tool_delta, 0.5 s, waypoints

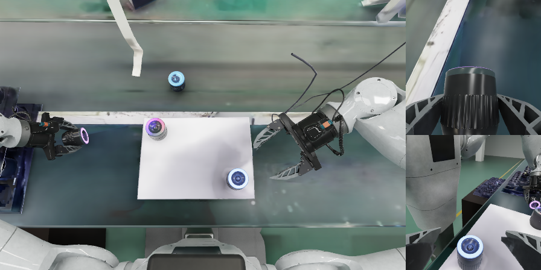R 155 579 99, -82 34 -46, -49 0 87, 78. L -422 792 209, 46 87 14, 27 1 -96, 57. Camera 847, 0 96 27, 100 0 0

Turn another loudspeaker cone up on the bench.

R500500500500500500501 L496512504498502501459
